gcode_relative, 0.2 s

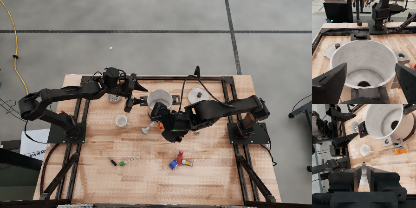R -18 -17 305, 40 58 -71, -16 -72 -68, 8. L 119 59 239, -6 -94 -35, -100 6 -1, 55. Camera -313 0 1017, 45 1 -89, 0 -100 -1

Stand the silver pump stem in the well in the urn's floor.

T1 G91 G1 X29.9 Y-4.0 Z12.7 A-7.6 B-9.8 C7.5 S0.0
T2 G91 G1 X0.0 Y0.0 Z0.0 A0.0 B0.0 C0.0 S54.6
